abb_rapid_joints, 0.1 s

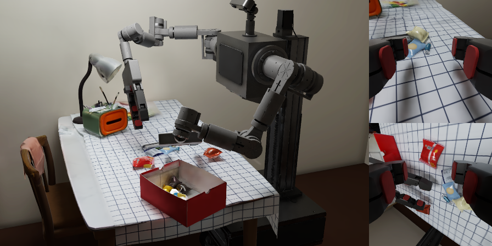R joints -2 62 21 -72 -71 -84 -137, 486 -111 163, -2 59 -81, 2 -81 -59, 106. L joints -115 -94 109 -86 -70 97 67, 330 -20 75, -28 -85 -44, -95 31 1, 106. Camera 943 1740 851, -32 -88 -34, -94 34 0
T_ROB_R: MoveAbsJ [-2.1,62.4,21.4,-71.8,-71.3,-84.0,-136.6], vmax, fine, tool0;
T_ROB_R: g_MoveTo 106.0;
T_ROB_L: MoveAbsJ [-115.5,-93.5,109.1,-85.6,-69.6,97.1,67.2], vmax, fine, tool0;
T_ROB_L: g_MoveTo 106.0;

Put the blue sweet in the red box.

T_ROB_R: MoveAbsJ [-1.9,62.6,21.5,-71.5,-71.4,-84.1,-136.8], vmax, fine, tool0;
T_ROB_L: MoveAbsJ [-115.9,-96.2,110.9,-78.8,-68.5,94.3,74.4], vmax, fine, tool0;
